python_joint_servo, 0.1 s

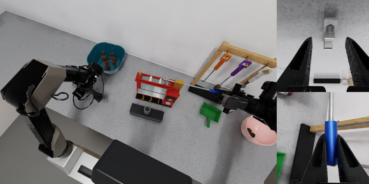R joints 0 119 -101 25 46 -98, 493 -204 208, 39 75 -53, 72 11 69, 15. L joints -2 106 -55 27 26 97, 293 411 73, 9 44 -89, -99 16 -2, 42. Camera 128 4 727, 38 18 -91, 42 -91 0
right.servo_j([0.005, 2.081, -1.765, 0.430, 0.799, -1.711])
right.gripper.move(0.015)
left.servo_j([-0.039, 1.858, -0.959, 0.465, 0.458, 1.691])
left.gripper.move(0.042)

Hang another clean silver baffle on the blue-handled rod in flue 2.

right.gripper.move(0.000)
left.servo_j([-0.024, 1.864, -0.920, 0.420, 0.479, 1.708])
